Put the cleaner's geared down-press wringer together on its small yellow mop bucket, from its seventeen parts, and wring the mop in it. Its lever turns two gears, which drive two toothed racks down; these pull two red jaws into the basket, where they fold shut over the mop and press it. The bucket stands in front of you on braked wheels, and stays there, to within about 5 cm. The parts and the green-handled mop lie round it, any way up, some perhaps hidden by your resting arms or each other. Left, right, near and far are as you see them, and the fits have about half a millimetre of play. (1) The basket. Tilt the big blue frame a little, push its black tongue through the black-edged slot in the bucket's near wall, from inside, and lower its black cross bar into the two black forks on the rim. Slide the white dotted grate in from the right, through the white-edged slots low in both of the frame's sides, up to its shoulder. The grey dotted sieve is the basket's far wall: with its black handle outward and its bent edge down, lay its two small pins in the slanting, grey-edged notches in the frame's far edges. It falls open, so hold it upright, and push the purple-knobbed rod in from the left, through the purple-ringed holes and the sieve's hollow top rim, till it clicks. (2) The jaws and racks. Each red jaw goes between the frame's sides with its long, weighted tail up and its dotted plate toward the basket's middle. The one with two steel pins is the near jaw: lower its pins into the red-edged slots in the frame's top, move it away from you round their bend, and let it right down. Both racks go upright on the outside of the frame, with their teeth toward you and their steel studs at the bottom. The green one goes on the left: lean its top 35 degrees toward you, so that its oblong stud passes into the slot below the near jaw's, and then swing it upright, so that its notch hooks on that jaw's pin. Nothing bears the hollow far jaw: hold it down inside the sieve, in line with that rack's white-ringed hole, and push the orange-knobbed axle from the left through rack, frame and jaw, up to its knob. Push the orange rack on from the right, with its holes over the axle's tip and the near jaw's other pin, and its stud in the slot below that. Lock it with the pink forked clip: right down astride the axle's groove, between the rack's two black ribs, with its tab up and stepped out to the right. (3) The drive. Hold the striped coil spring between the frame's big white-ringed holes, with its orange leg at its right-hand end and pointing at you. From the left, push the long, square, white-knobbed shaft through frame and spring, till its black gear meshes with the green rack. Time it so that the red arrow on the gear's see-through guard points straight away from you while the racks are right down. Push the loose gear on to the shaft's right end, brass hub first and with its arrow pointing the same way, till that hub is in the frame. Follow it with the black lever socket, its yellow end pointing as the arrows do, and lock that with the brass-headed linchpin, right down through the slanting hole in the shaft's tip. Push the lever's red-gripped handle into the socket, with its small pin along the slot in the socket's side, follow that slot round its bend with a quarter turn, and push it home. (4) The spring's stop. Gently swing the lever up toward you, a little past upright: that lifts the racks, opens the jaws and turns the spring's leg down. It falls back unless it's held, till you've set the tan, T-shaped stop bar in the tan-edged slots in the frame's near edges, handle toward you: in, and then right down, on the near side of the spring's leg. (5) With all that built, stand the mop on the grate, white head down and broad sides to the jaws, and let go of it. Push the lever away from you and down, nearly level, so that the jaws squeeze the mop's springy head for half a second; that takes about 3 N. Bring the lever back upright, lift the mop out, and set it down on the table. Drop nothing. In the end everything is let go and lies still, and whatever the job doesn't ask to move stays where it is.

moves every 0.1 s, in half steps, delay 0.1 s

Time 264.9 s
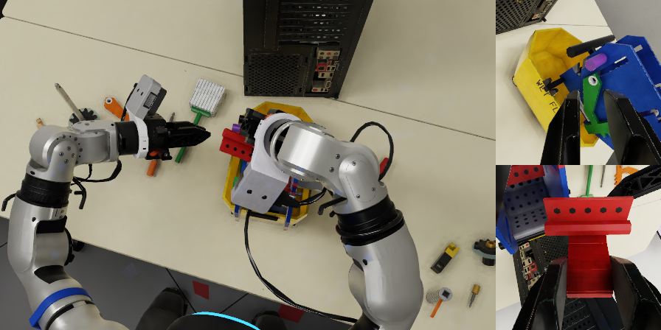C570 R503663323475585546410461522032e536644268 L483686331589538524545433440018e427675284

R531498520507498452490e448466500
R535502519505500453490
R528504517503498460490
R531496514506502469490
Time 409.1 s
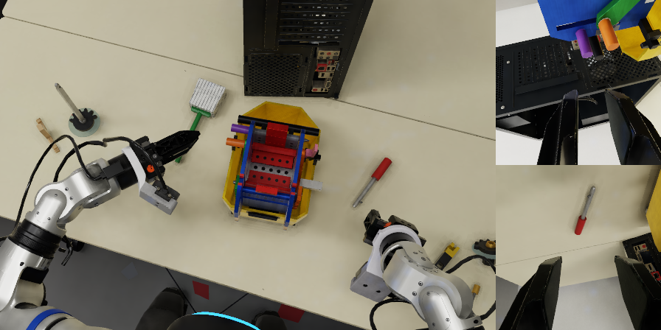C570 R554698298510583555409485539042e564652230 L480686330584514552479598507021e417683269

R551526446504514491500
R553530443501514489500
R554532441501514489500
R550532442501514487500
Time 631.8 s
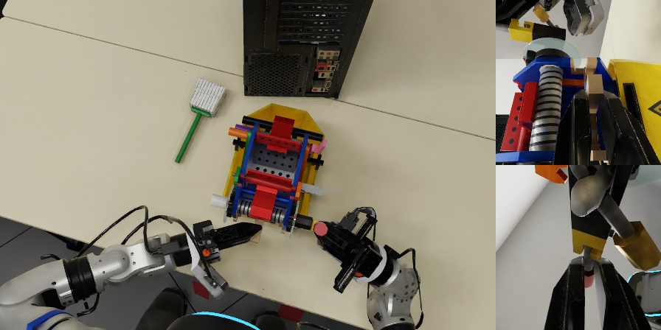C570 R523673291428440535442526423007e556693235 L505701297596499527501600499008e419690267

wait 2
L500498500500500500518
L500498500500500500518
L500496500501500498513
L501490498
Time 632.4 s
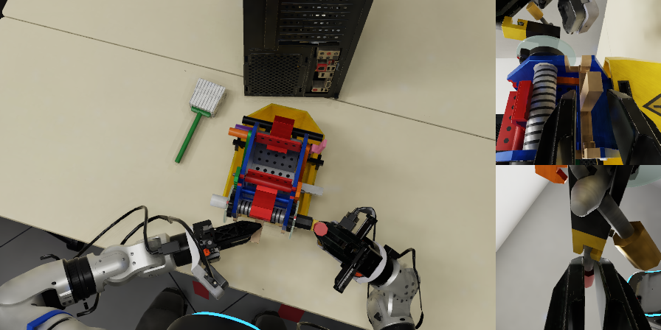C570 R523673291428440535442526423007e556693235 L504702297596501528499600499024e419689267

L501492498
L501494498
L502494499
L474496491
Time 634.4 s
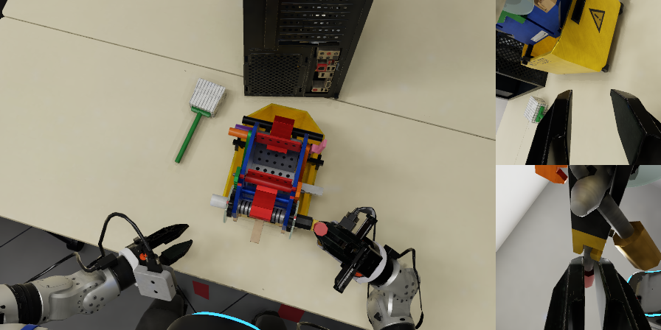C570 R523673291428440535442526423007e556693235 L475713297577532556515575436030e409667258

L468524532462468496500
L468522542465464495500
L471520552468462497500
L474516563471460494500
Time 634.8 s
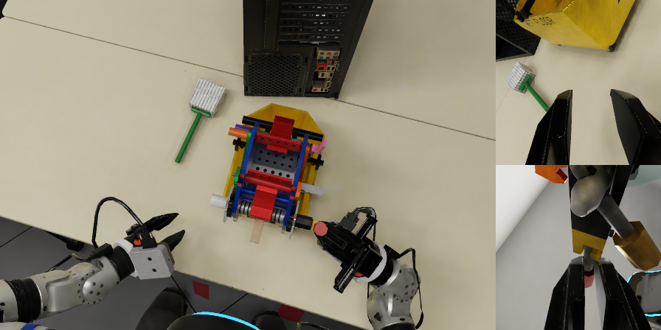C570 R523673291428440535442526423007e556693235 L470716303567541562531560426030e410666259

L478516569473458493500
L481514574475458493500
L482514576476456494500
L483514573476456496500
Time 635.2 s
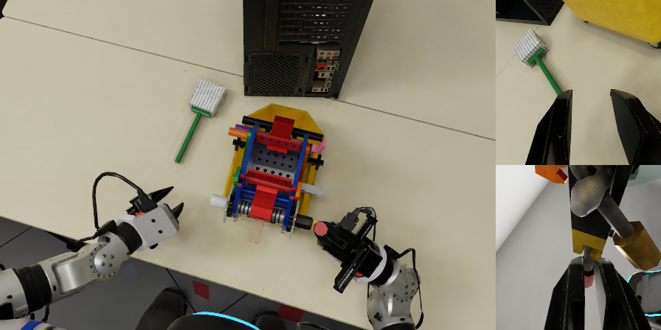C570 R523673291428440535442526423007e556693235 L469716316554546570552547429030e411672261

L484516569477456498500
L485514565477456498500e534550540
L488514560475456499500
L490512553475456501500
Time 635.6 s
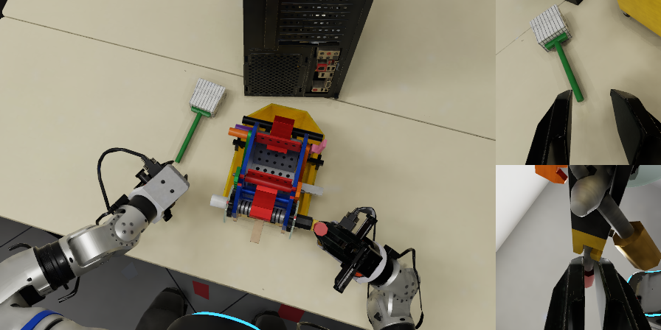C570 R523673291428440535442526423007e556693235 L469717328538553576570536439030e416681268

L492510546476456503500
L494514539474456503500
L495514535474458503500
L494510523482472503500
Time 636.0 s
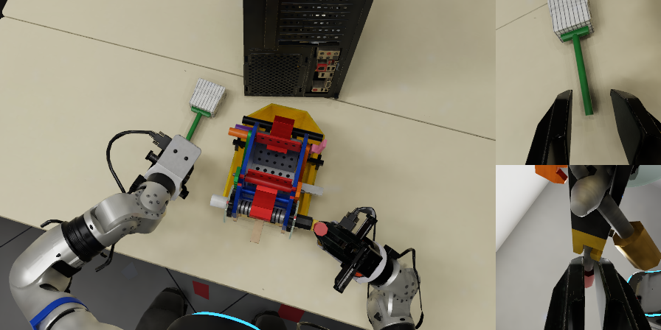C570 R523673291428440535442526423007e556693235 L470718336519563575584529454030e425687277

L492516515488484503500
L494514514494490502500
L500514515498494501500
L502512514498496501500
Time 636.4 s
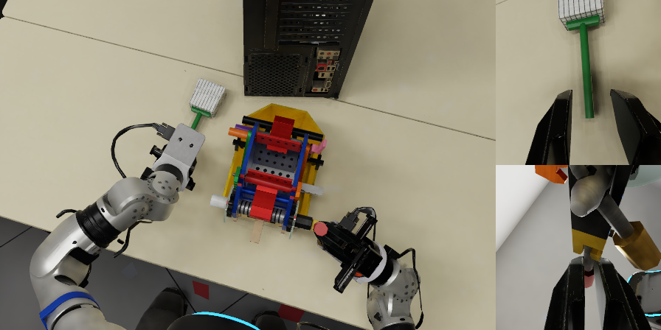C570 R523673291428440535442526423007e556693235 L470722338511570571588526461030e431688281

L501508516502496499500
L502508516502496499500
L502508516502496499500
L502504514
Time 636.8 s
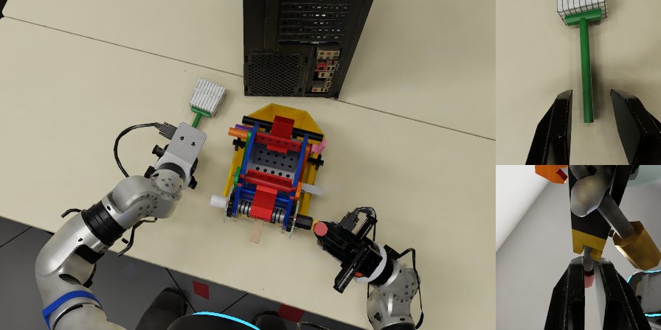C570 R523673291428440535442526423007e556693235 L470725340509571570589526462030e432689281

L501496512
L503492510
L504492507
L504492507
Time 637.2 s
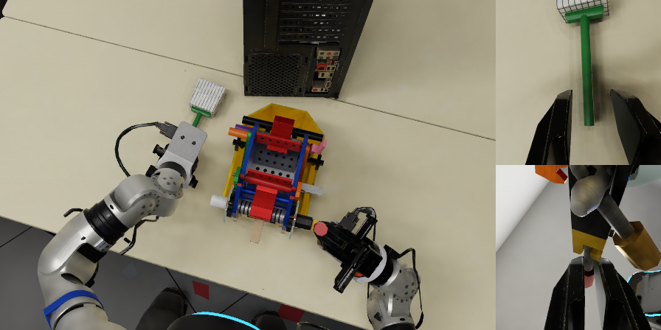C570 R523673291428440535442526423007e556693235 L470726340508571570589526463030e433690281

L502492508
L502494506
L501498504
hold
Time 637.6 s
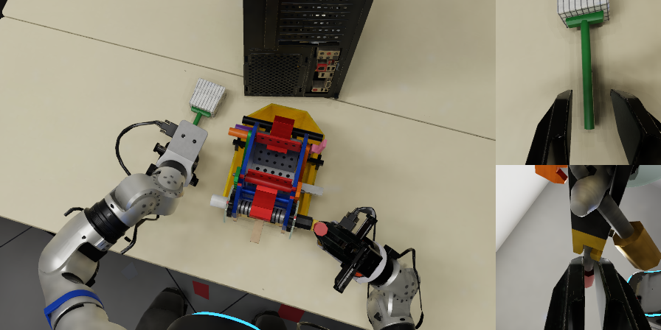C570 R523673291428440535442526423007e556693235 L470725341509570571589526463030e433689282

hold
hold
hold
L501510512498498499500
L502520520496496499500
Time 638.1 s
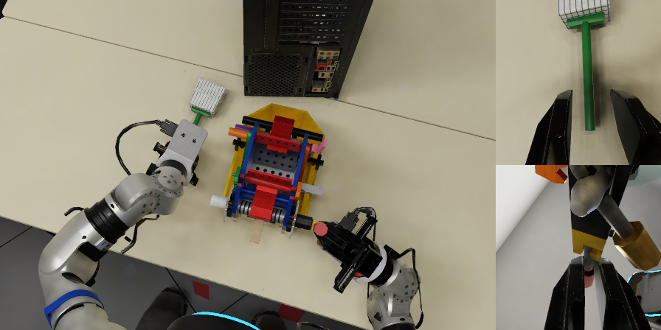C570 R523673291428440535442526423007e556693235 L470725341509570571589526463030e434689282

L499524525494496500500
L496520516
L496516514
L499514511
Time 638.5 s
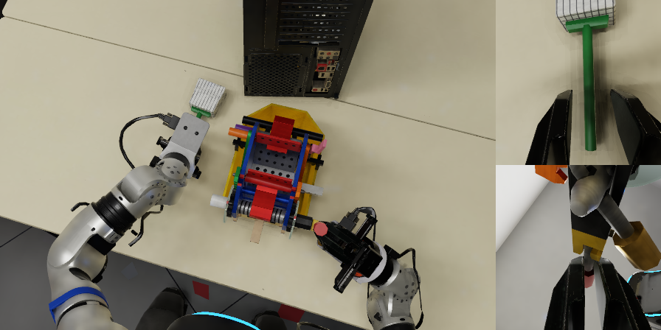C570 R523673291428440535442526423007e556693235 L470728345508572569590524464030e436689284

L499514513
L499512513
L501508510
L501508510
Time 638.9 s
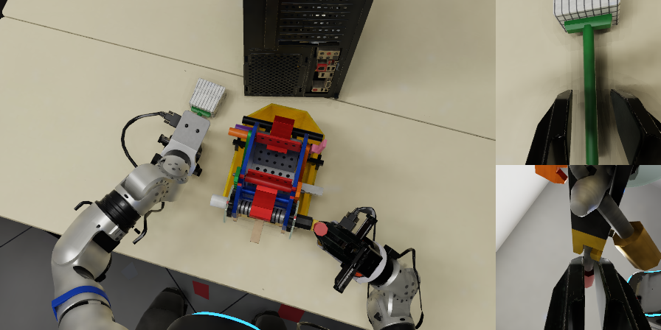C570 R523673291428440535442526423007e556693235 L471731347508572569590524464030e438689284

L501510510
L500508508
L499504504
hold
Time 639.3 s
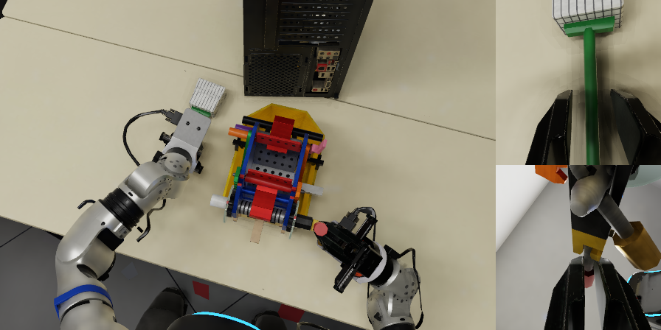C570 R523673291428440535442526423007e556693235 L471732348508572569590524464030e439689285

L499502498501500502470
L499502498501500502470
L498500501500500500485
L499500498500500500492
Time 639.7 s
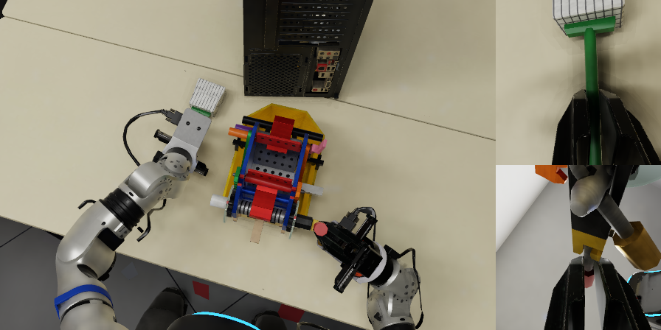C570 R523673291428440535442526423007e556693235 L471732348508572569590525464009e439689285

L499500498500500500492
L499500498500500500492
hold
hold
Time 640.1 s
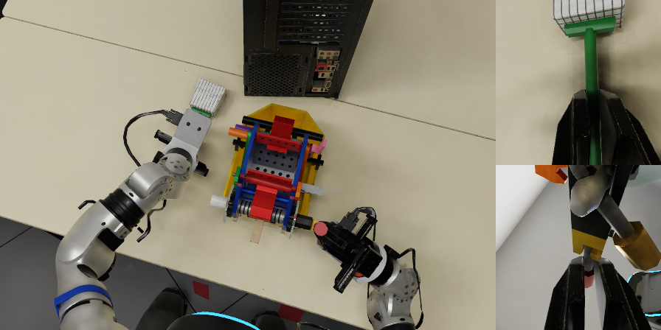C570 R523673291428440535442526423007e556693235 L471732348508572569590525464009e439689285

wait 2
L498470501
L498442501
L514406492507510502492
L532384482516522504492
L544376473521532509492
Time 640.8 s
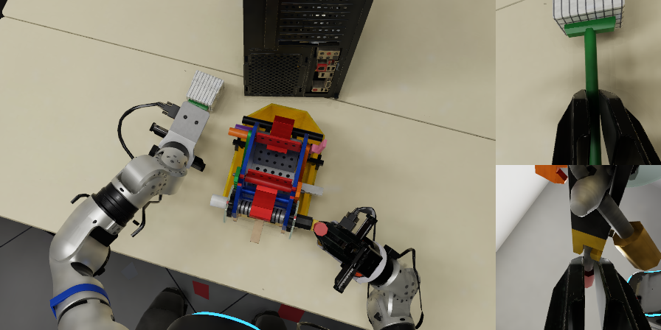C570 R523673291428440535442526423007e556693235 L471721348508570571588528463009e437685286

L549376469523538508492
L548380470526538509492
L545384468526538509492
L545388468526538511492
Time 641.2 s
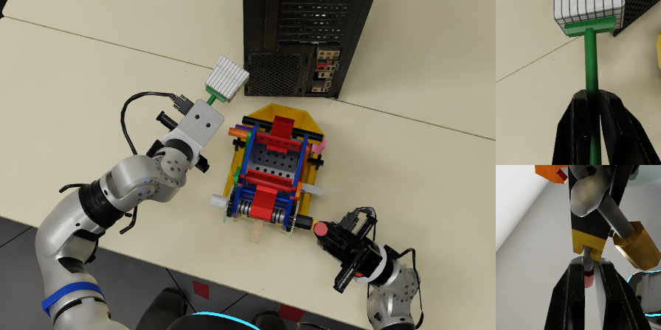C570 R523673291428440535442526423007e556693235 L478699344520560578577540450009e435678288

L543392467524536512492
L541402468522536512492
L538408466521536515492
L533414470523534516492e492426494
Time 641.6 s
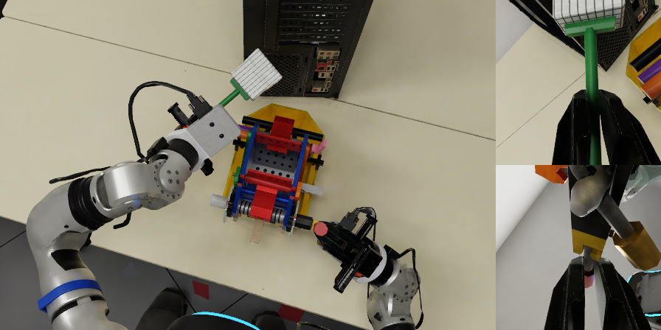C570 R523673291428440535442526423007e556693235 L487680338535549580560554440009e435668290

L530418473524532518492e490426488
L532432472522534519492
L535440471520534519492
L530440475522532521492
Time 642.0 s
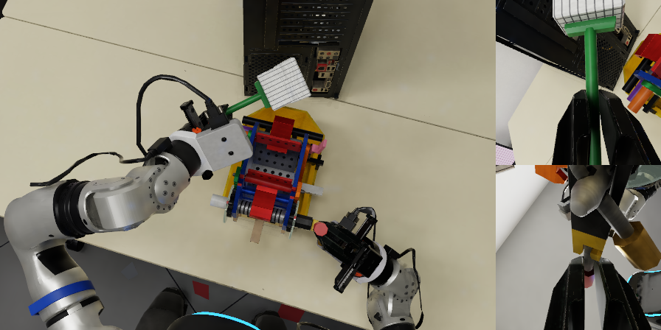C570 R523673291428440535442526423007e556693235 L493665331548543577538568438009e434655288

L528440475522530521492
L526446476523530523492
L524450476523530523492
L524456476524530524492
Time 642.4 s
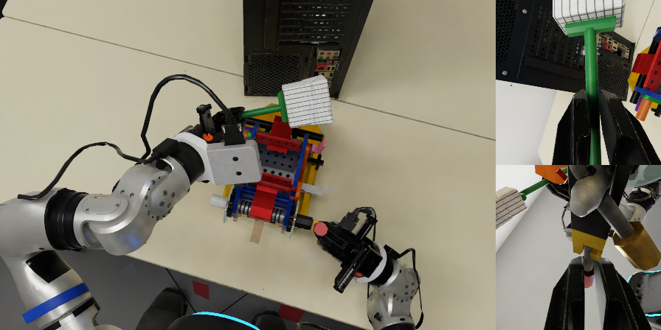C570 R523673291428440535442526423007e556693235 L498654325558540571516580442009e433647285

L524460476522530525492
L523464477522528525492
L519464478522528525492
L516466483522526527492
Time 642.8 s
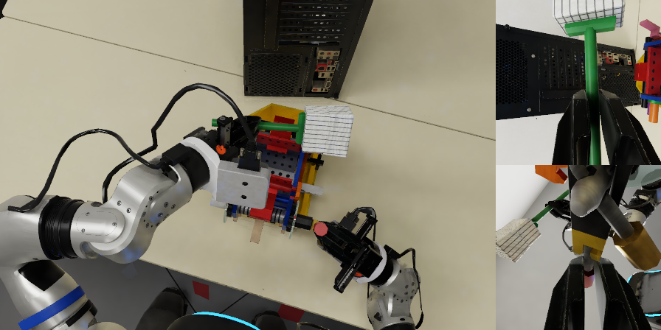C570 R523673291428440535442526423007e556693235 L503648318565541564491588453009e433642282

L516468483522526527492
L515470487522524527492
L517472487523524529492
L516476491523524531492
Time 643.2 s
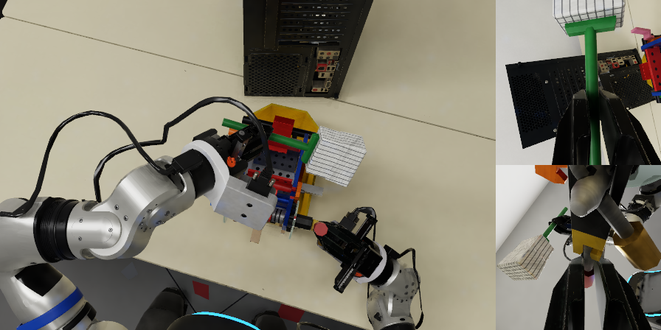C570 R523673291428440535442526423007e556693235 L506643313569545557468589468009e433639280

L513478494523522531492
L510480499523522531492
L509482502523520531492
L506484507523518531492
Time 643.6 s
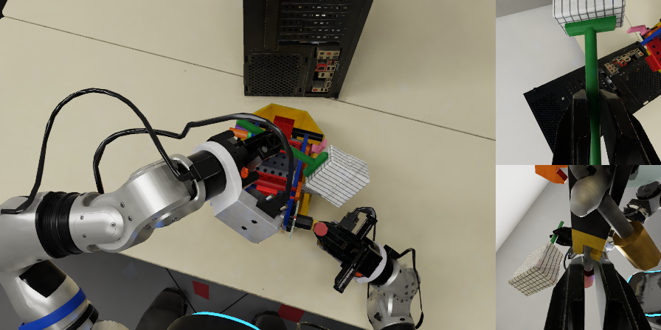C570 R523673291428440535442526423007e556693235 L509641310568551552447584488009e436636280

L505486509524518533492
L503490512524516533492
L502494514524514533492
L499498519524512535492
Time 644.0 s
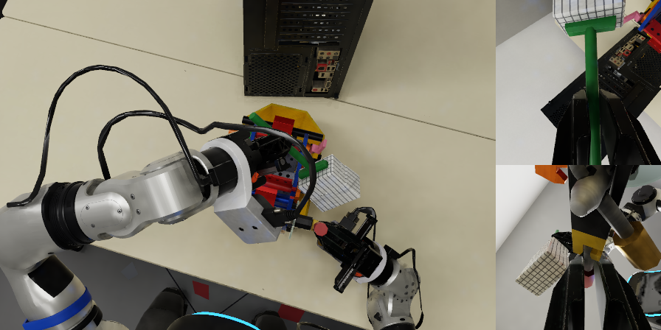C570 R523673291428440535442526423007e556693235 L510639309564557551430571508009e440634281

L498498521524512535492
L494500524524512535492
L493504527524510535492
L493506527527510536492
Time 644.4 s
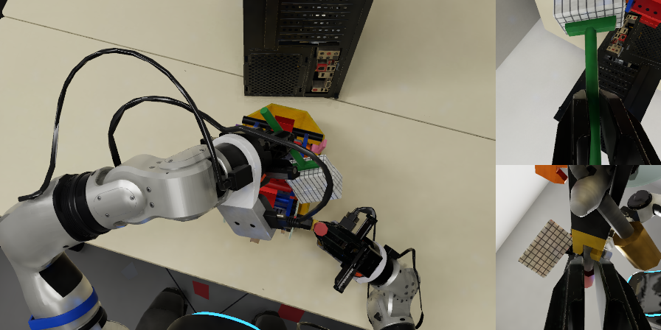C570 R523673291428440535442526423007e556693235 L511640311556563554418551525009e444632281

L494506529527510536492
L494506529526510534492
L492508529524508535492
L492508529525508537492
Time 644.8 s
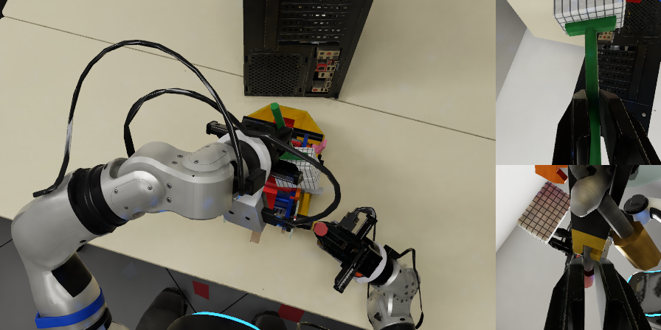C570 R523673291428440535442526423007e556693235 L510642314547565560412527540009e449631281

L492510529527508536492
L492512523519504524492
L492514517510500512492
L497514511504498505492
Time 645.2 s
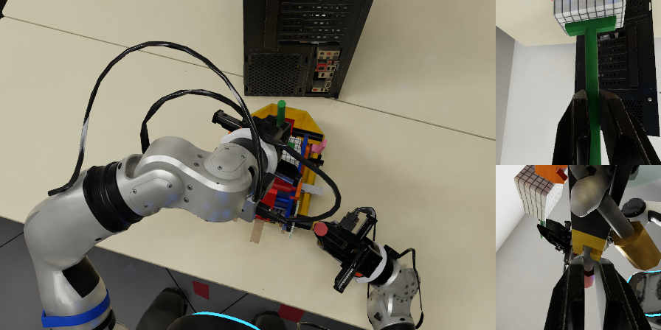C570 R523673291428440535442526423007e556693235 L510645317539564566412505548009e452630281

L495514512503498503492e495496497
L497514511e495496495
L495514512503496503492
L497510511
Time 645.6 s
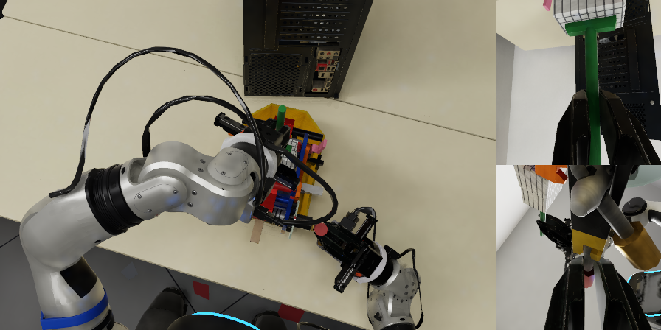C570 R523673291428440535442526423007e556693235 L509648318538564566413501549009e451630281

L497500511
L498496509
L498496509
L498496509
L498496509
L498496507
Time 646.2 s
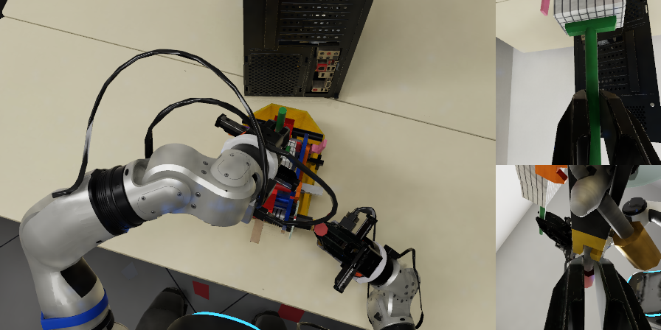C570 R523673291428440535442526423007e556693235 L509649318537564567413499549009e451630281

L499498504
hold
hold
hold
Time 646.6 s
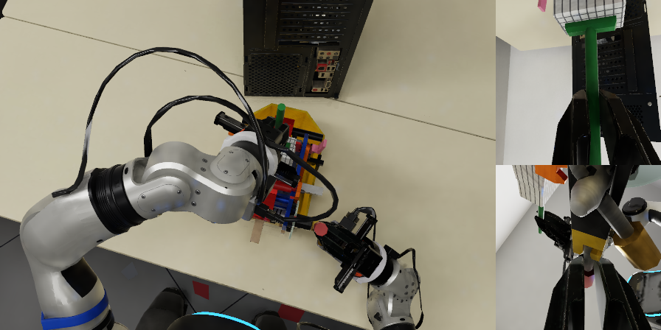C570 R523673291428440535442526423007e556693235 L509649319536564568412500547009e451630281

hold
L502512499501500498492
L502526501503500497492
L502542499
L502546499
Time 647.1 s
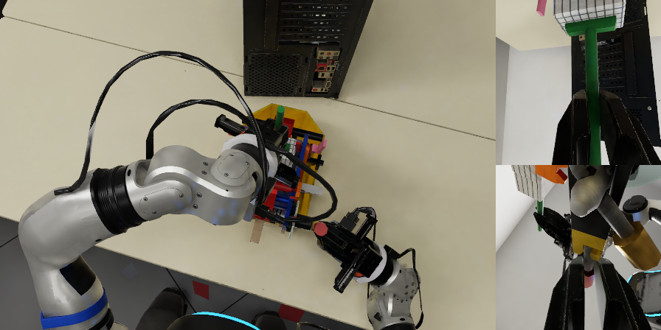C570 R523673291428440535442526423007e556693235 L509652319536563568412500547009e450632282

L501548498
L501550498
L501550498
L502548499
